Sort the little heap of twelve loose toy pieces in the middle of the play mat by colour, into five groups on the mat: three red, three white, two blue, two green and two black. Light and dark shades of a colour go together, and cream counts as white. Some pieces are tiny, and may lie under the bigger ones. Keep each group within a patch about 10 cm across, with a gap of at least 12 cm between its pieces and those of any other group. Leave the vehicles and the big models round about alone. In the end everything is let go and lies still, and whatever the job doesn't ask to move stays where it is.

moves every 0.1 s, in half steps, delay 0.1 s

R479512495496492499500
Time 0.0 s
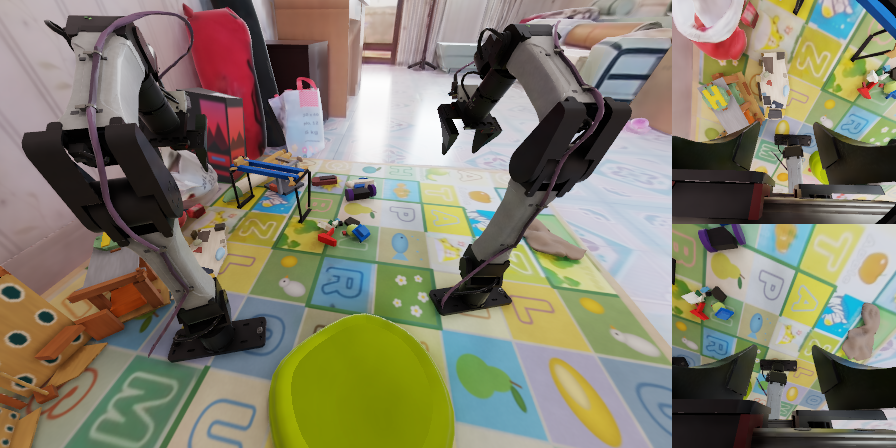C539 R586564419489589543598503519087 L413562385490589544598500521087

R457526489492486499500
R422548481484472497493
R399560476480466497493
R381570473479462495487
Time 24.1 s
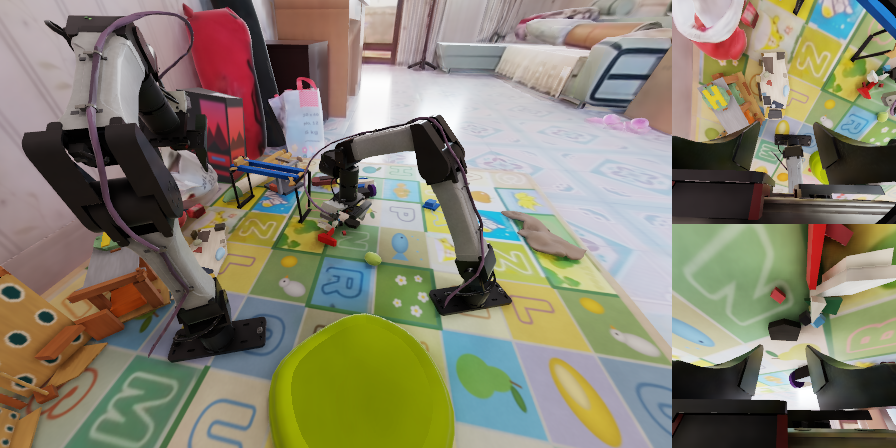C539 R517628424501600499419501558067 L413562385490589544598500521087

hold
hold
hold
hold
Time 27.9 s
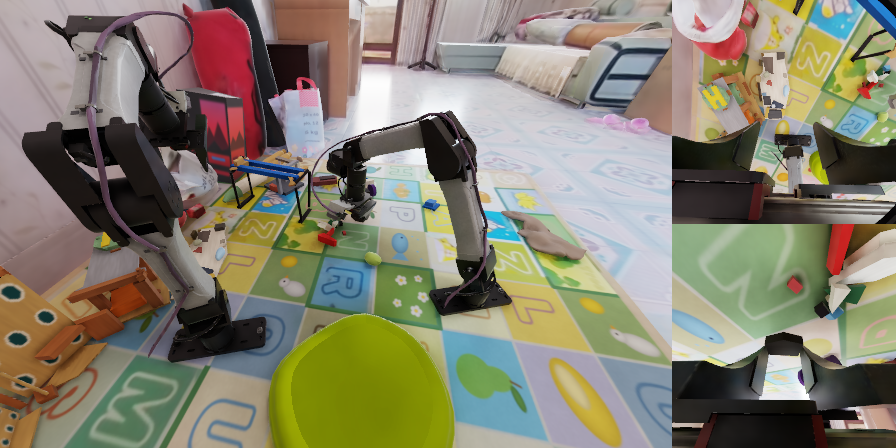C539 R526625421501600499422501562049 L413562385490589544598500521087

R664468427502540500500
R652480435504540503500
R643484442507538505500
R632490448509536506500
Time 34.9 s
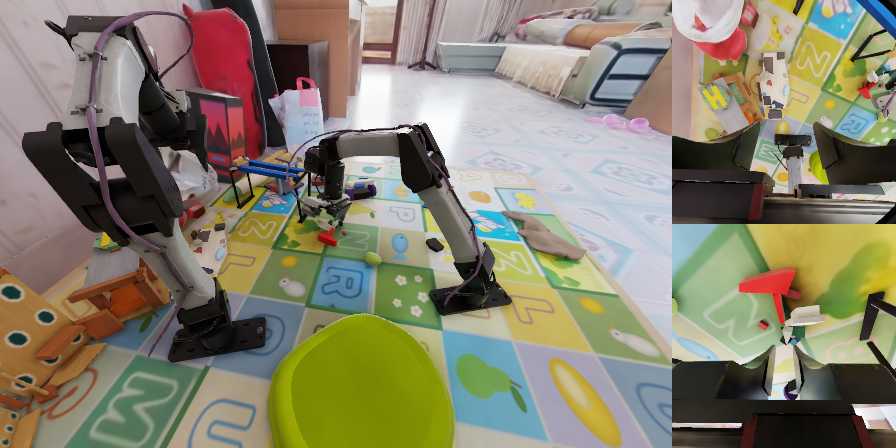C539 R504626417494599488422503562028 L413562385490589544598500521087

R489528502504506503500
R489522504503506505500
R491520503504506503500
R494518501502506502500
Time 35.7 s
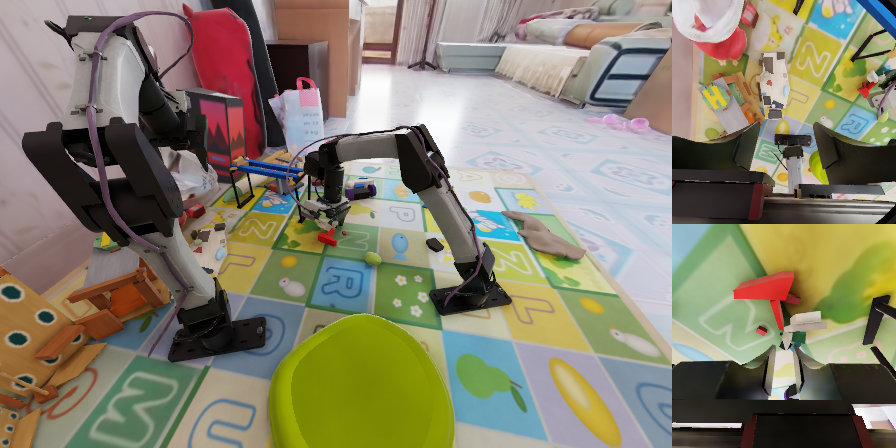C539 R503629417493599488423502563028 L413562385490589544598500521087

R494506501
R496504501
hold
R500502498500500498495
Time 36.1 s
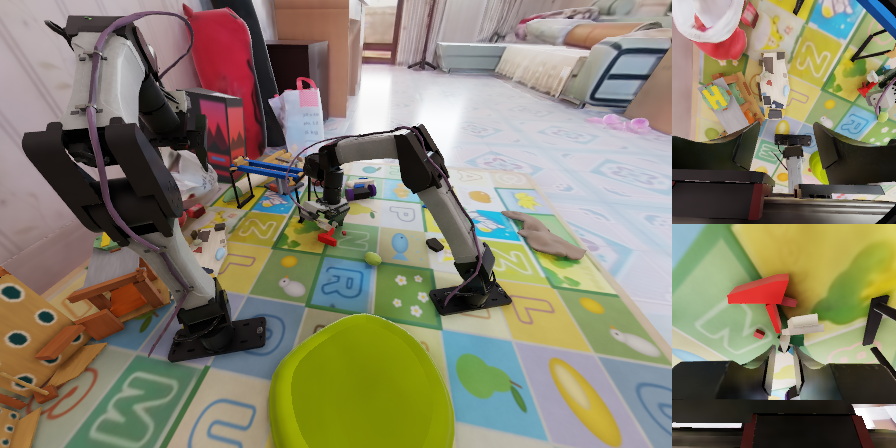C539 R502630417492599489424501565028 L413562385490589544598500521087

R502500498500500498495
R502500498500500498493
R502500500500500498493
R504500501500500498493
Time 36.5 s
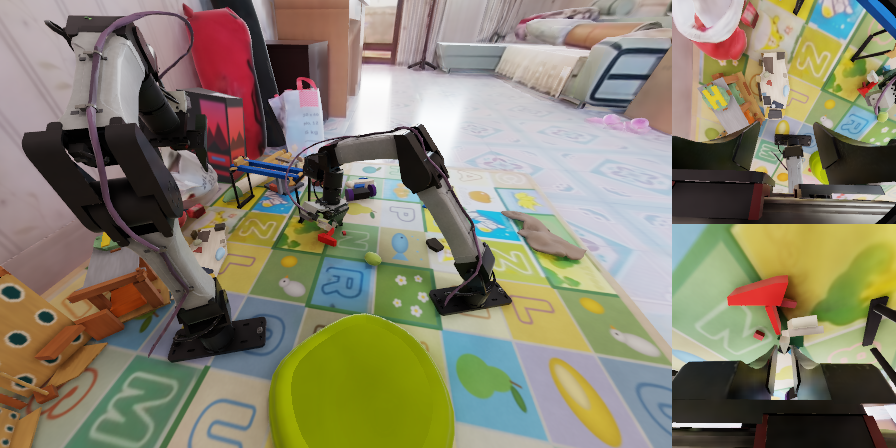C539 R502630417492599489424501565020 L413562385490589544598500521087

R504500501500500498493
R502500500500500500494
R502500500500500500495
R502500500500500500495
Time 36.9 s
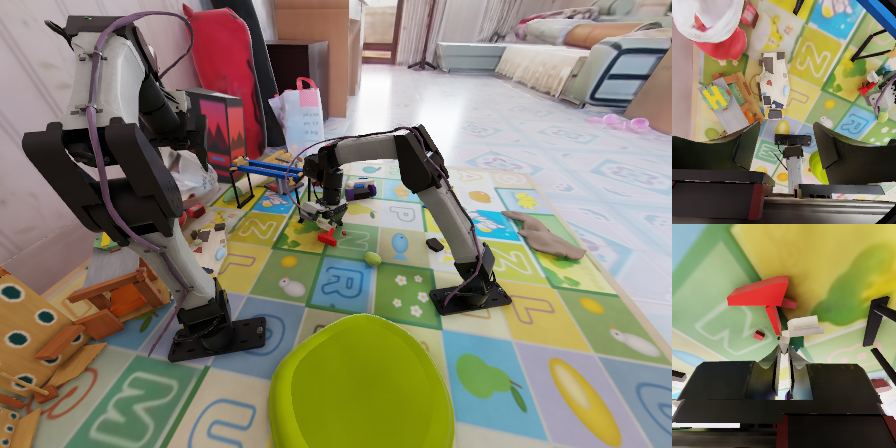C539 R502630417492599489424501565010 L413562385490589544598500521087

R502500500500500500495
R502500500500500500495
R502498500500500500495
R502498502500498500506
hold
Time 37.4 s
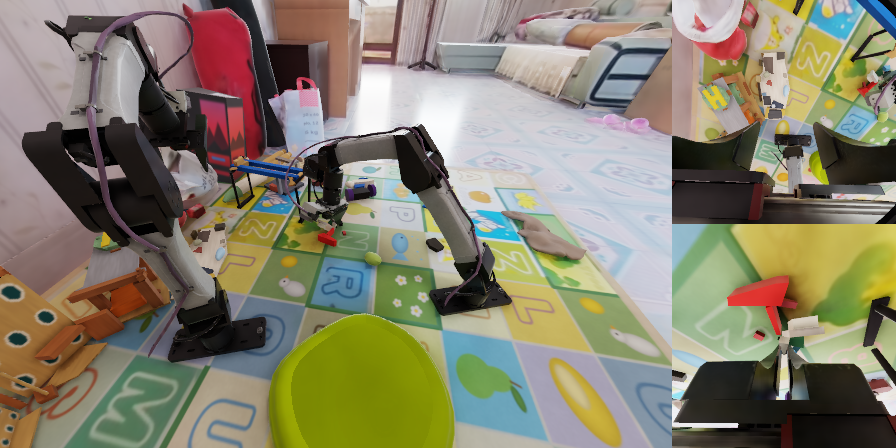C539 R502630417492599489424501565009 L413562385490589544598500521087

R502476500
R502452500
R521420507500502498500
R540392517502506498500
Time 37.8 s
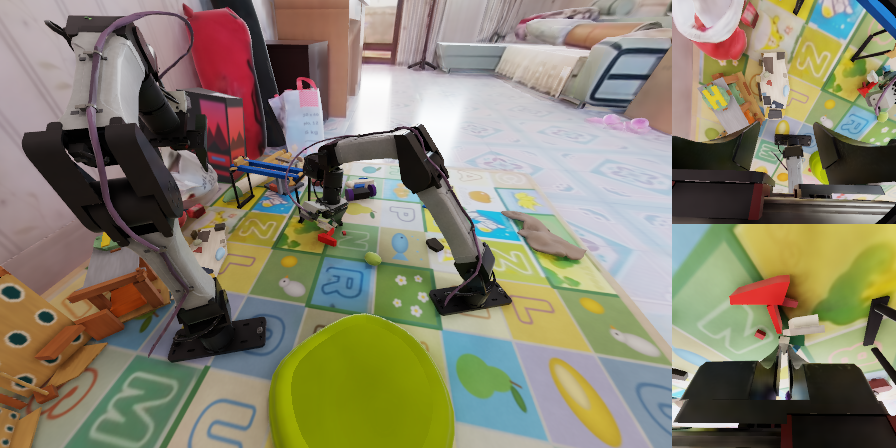C539 R502628417492599489424501565009 L413562385490589544598500521087

R591404527503508494500
R637418542505512495500
R664432551509512495500
R665444557511510496500
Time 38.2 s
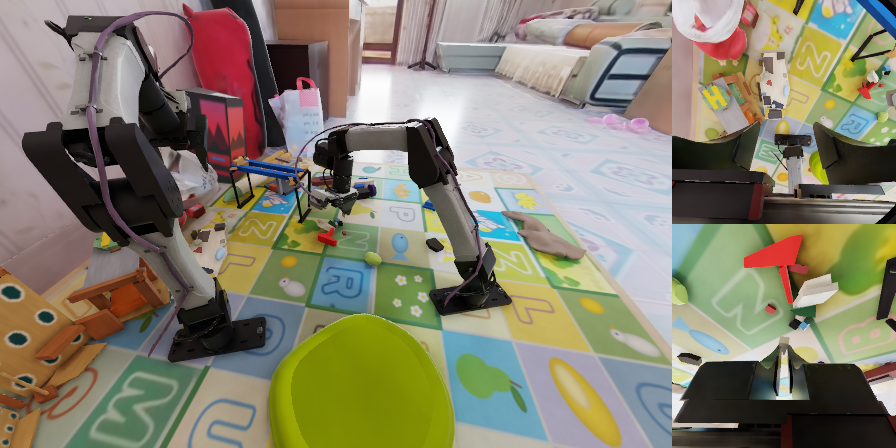C539 R514621421494599487429505570009 L413562385490589544598500521087

R641468553514504498500
R621492554514500498500
R594516547516498501500
R571526550520498503500
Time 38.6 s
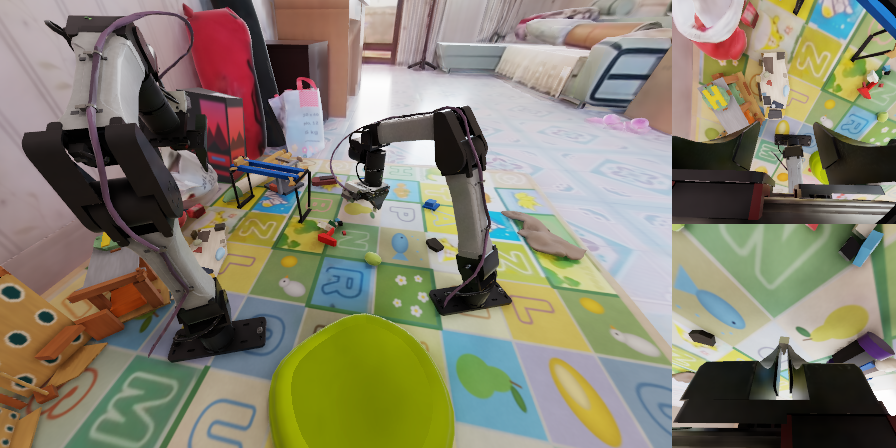C539 R539621426498599486436509576009 L413562385490589544598500521087

R542532543522496503500
R520528542523496506500
R502518541523496506500
R496512538521496505500
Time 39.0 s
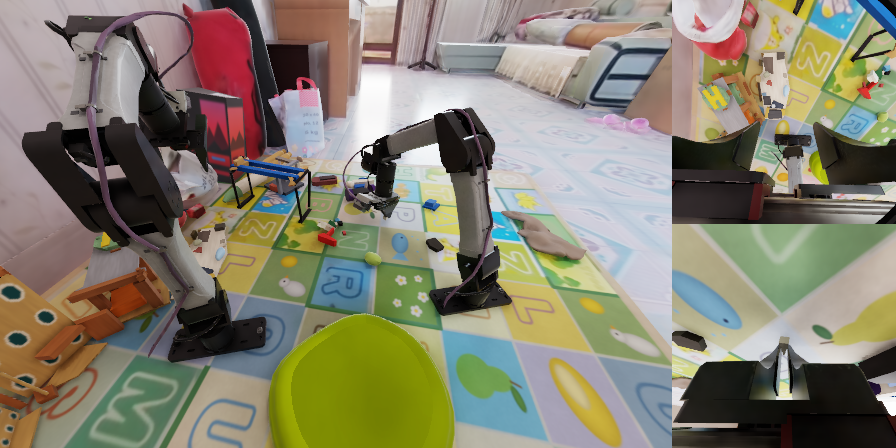C539 R548631428499599487437509577009 L413562385490589544598500521087

R497502534517496505500
R500500528514496502500
R500498526514496502500
R502498525512496502500
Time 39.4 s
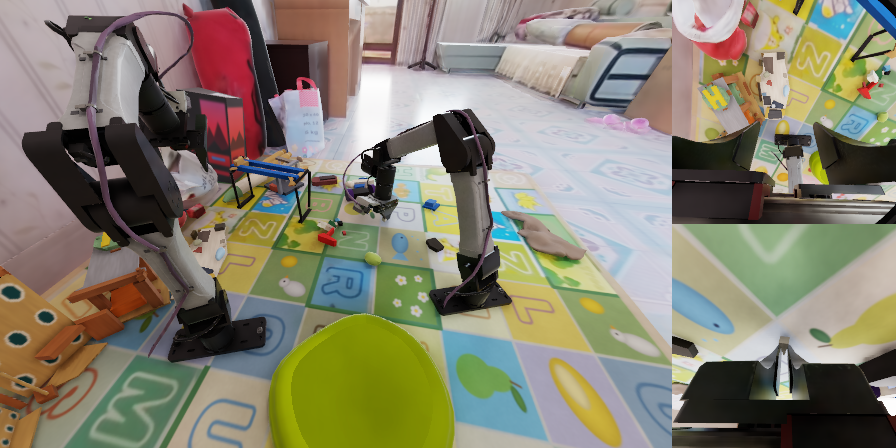C539 R547633429498599490437507577009 L413562385490589544598500521087

R502498525512498502500
R502498525512498502500
R502498523512496502500
R502498523512496502500
R500496522510498502500
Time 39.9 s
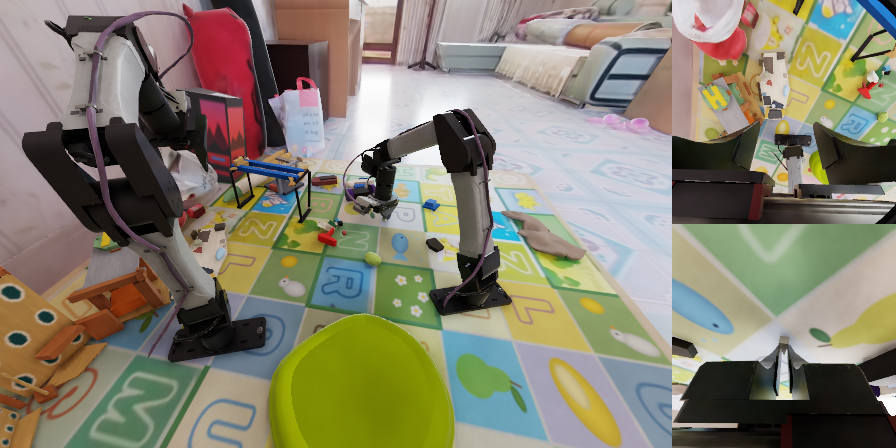C539 R547633429498600491437506577009 L413562385490589544598500521087

R500496522510498502500
R500496522510498502517
R501496520510498502517
R500494510504498501511
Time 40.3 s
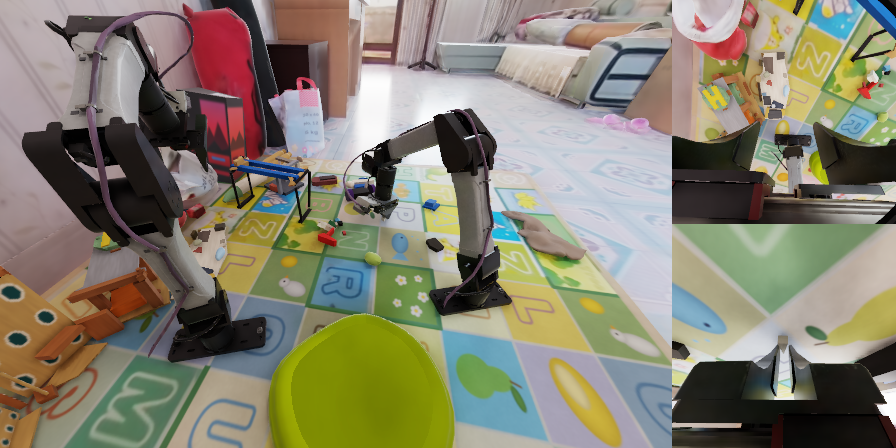C539 R547634432496600495436502577019 L413562385490589544598500521087

R500492498
R501492492
R501492492
R501492492
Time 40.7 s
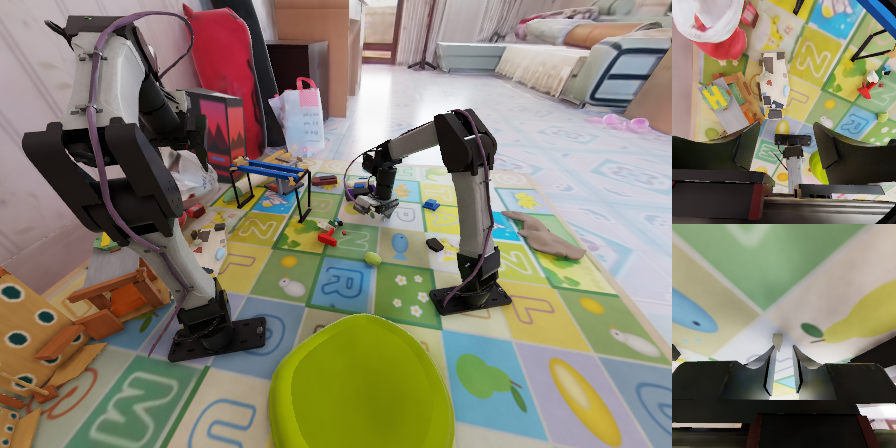C539 R547634433496600497436500577025 L413562385490589544598500521087

R501492492
R501492492
R501492496
R498494498
R498494500
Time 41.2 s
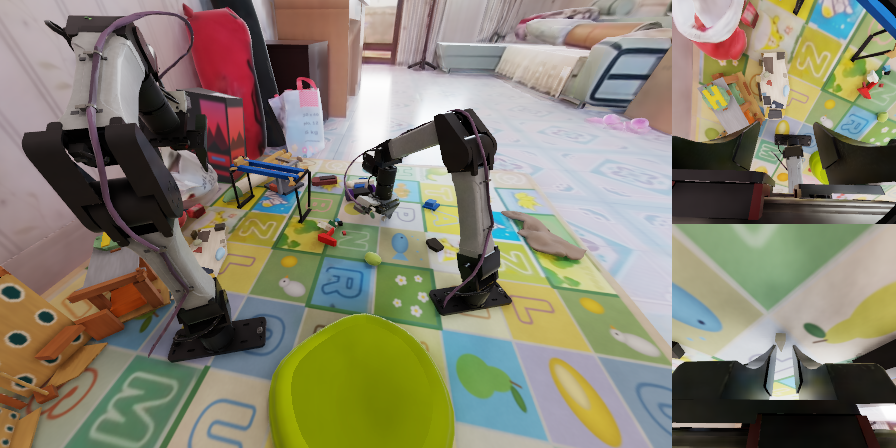C539 R548634433497600495436502577025 L413562385490589544598500521087

hold
hold
hold
hold
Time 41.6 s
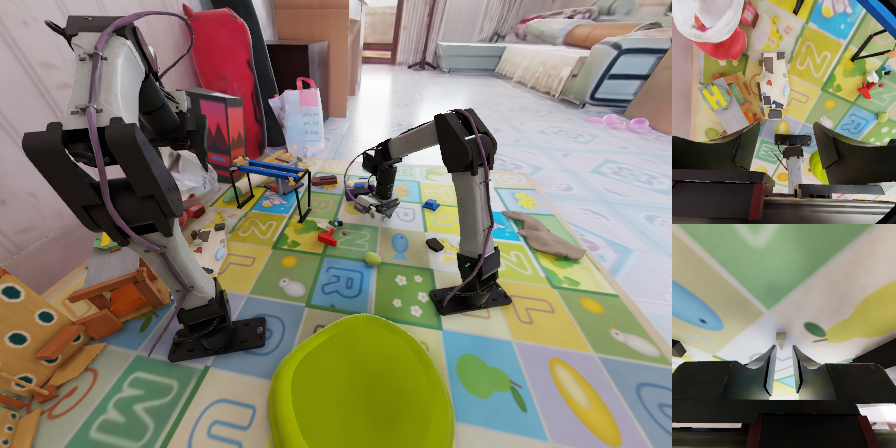C539 R548633432497600495436502577025 L413562385490589544598500521087

R498476502502504502500
R496454499503508505500
R461436490506522513507
R429424474507536521507
R393440461505548529505
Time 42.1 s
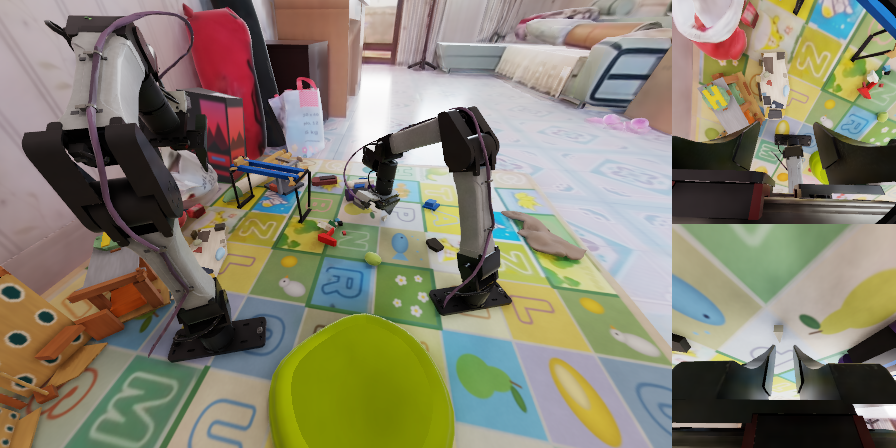C539 R546628433495600498439499579029 L413562385490589544598500521087

R369462447503554535500
R370486449498556536500
R374496464500556538500
R386502478502552539500
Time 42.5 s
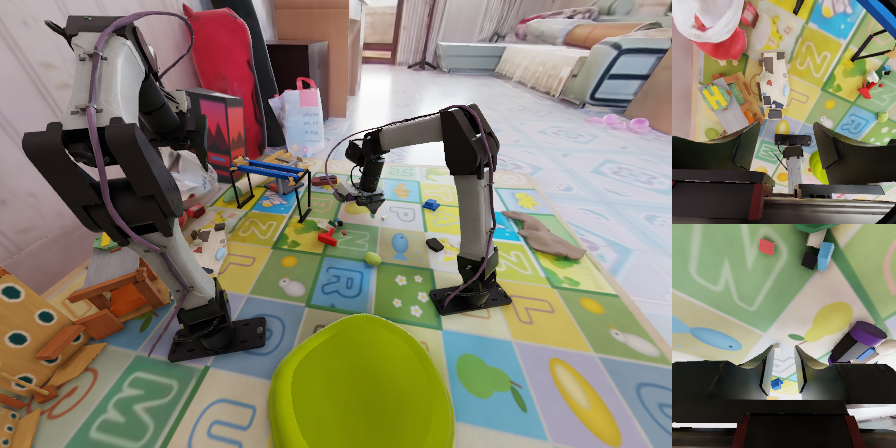C539 R529622425485599502456492589032 L413562385490589544598500521087

R393506483502548537500
R409514487501540535500
R425522490499532530500
R446528495498524524500
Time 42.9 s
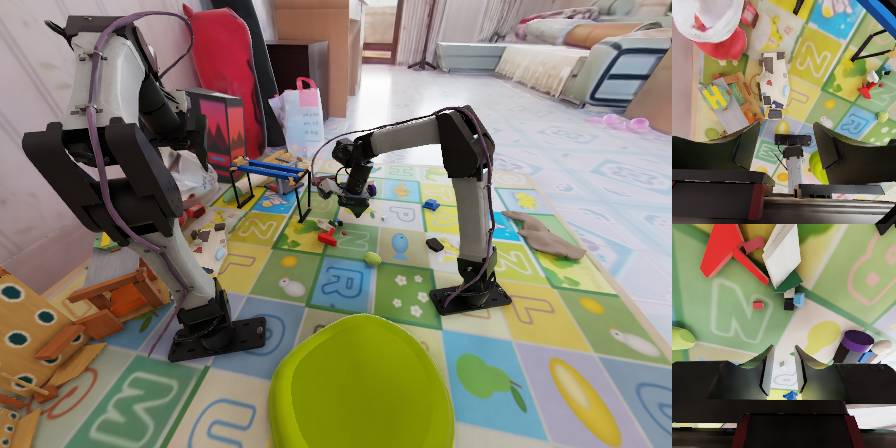C539 R517622421475596507475487596032 L413562385490589544598500521087

R458526499499518520500
R465522501499510516500
R470520499500506514500
R474518500498504512500
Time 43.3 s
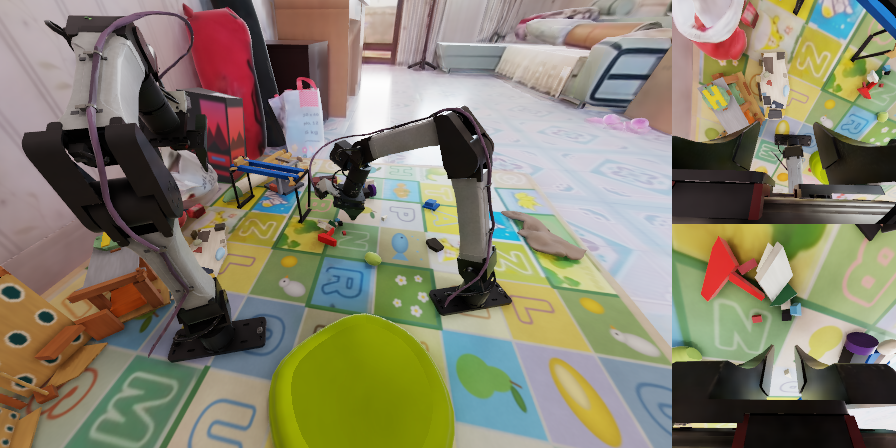C539 R514624421471595509483485598032 L413562385490589544598500521087

R476516498498502512500
R476516498498502510500
R476516498498502510500
R480514499499502508500
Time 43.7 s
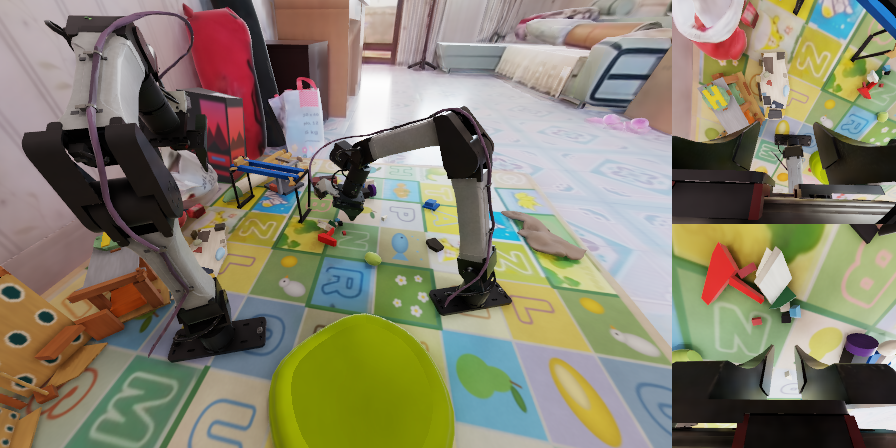C539 R513624420469595509485485598032 L413562385490589544598500521087

R484512501499502506500
R489510502
R496510501
R500510500
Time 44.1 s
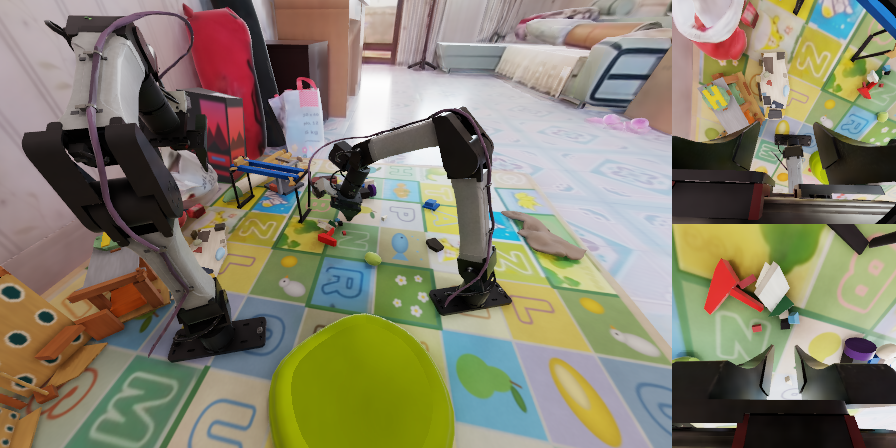C539 R510625421466593510486484598032 L413562385490589544598500521087

R502508498
R502506498
hold
hold
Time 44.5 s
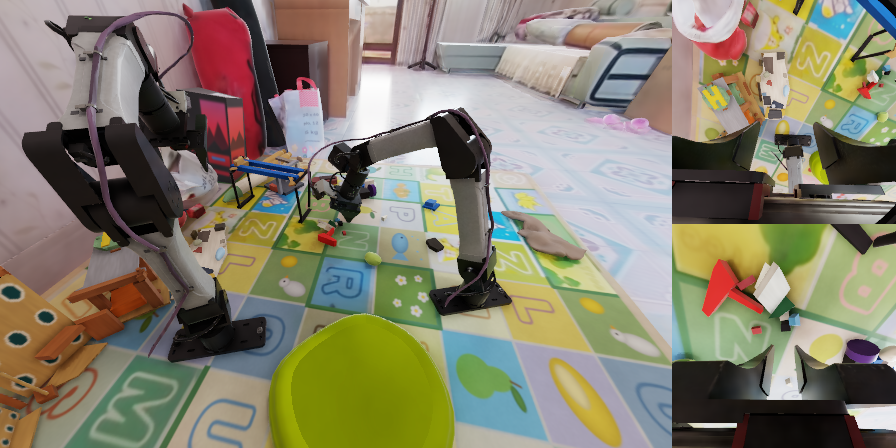C539 R510626420466594509486485598032 L413562385490589544598500521087

hold
R496508501500504500500
R489518504500508502500
R485528506500508502500
R485530508500506500500
R487526508
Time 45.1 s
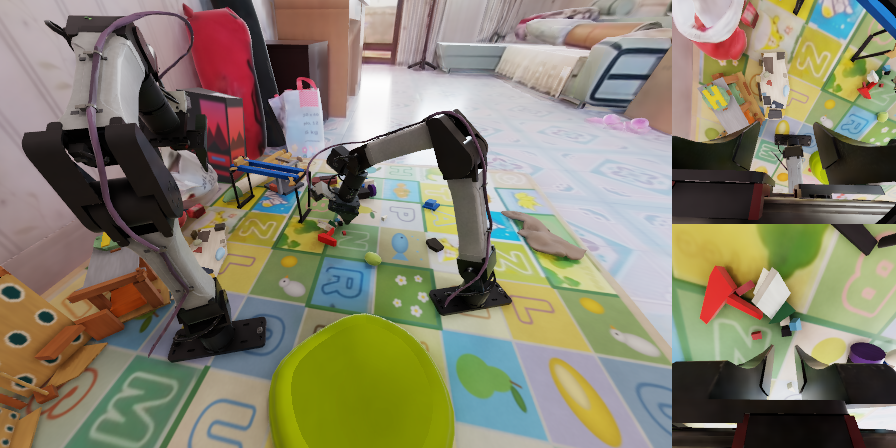C539 R509629420466594509488486598032 L413562385490589544598500521087

R489520508
R490512511
R492510511
R494506509
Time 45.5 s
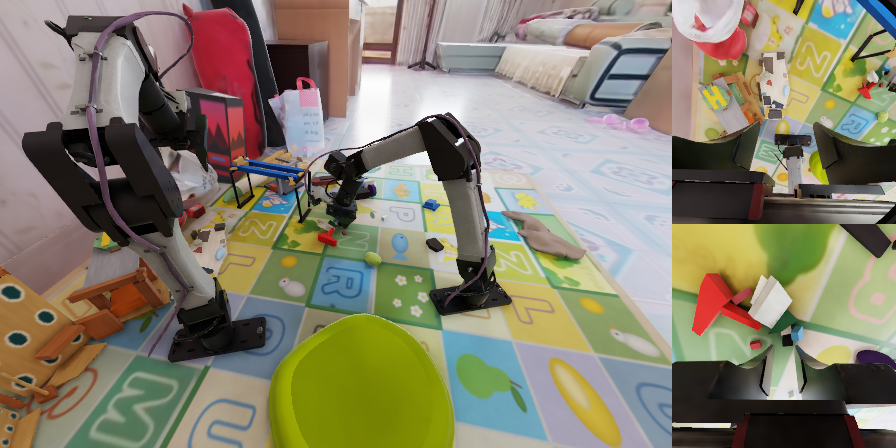C539 R507633420466594509489487599032 L413562385490589544598500521087

R497504508
R499502506
R501500506
R501498506
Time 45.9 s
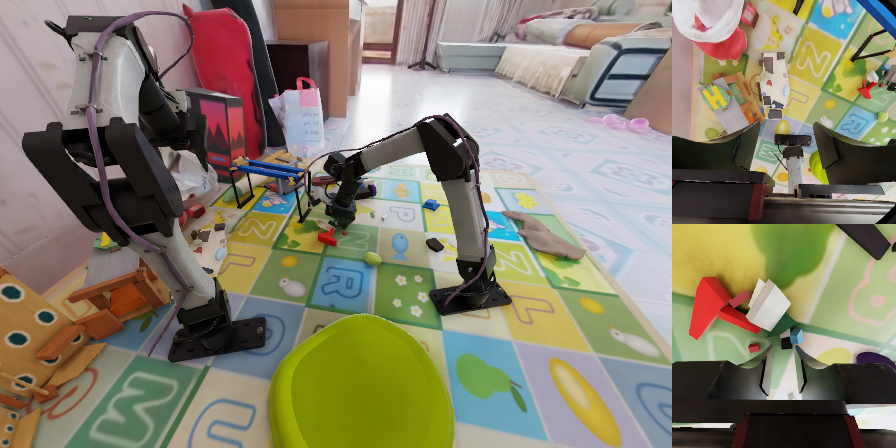C539 R507633421466594509489487599032 L413562385490589544598500521087

R501498506
R501500504
R501500504
R501500504
R501500504
R502500502500500500495
R502500502500500500495
